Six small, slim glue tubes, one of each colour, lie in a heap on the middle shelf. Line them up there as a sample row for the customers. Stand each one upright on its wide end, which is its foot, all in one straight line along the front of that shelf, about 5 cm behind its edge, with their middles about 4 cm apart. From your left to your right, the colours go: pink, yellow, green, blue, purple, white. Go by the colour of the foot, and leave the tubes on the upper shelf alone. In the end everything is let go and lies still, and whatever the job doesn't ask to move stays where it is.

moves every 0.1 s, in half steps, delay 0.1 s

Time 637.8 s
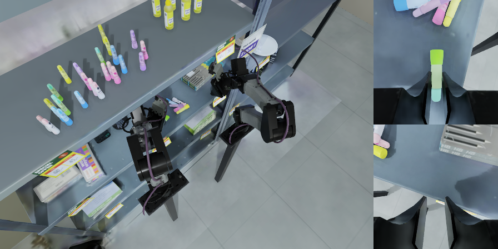C561 R527725420431562537547500588026 L470732381544557570585499447015

L494508492492502514490
L488518480484506529490
L485516475480508541490
L483516472477510547490
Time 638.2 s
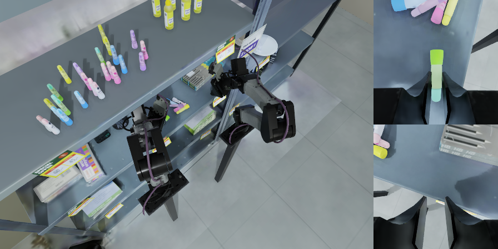C561 R527725420431562537547500588026 L470732381543561567583503444015

L480512469477510550490
L474510469475510551490
L472510465475510551490
L470506465475510551490
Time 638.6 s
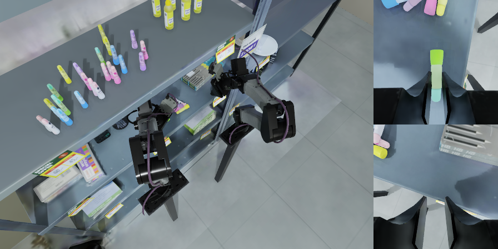C561 R527725420431562537547500588026 L470731379535573559575516436015

L467506462475510551490
L464504462476510554490
L464502462476512554490
L461500463476512554490
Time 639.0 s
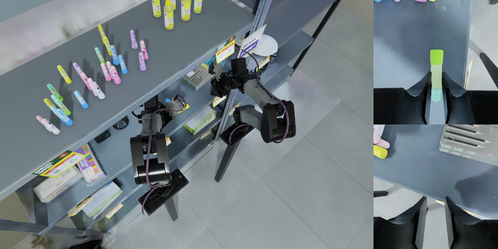C561 R527725420431562537547500588026 L469731376523584549564525428015

L458498463476512554490
L457498461474512553490
L457500461473512554490
L455500460471512553490
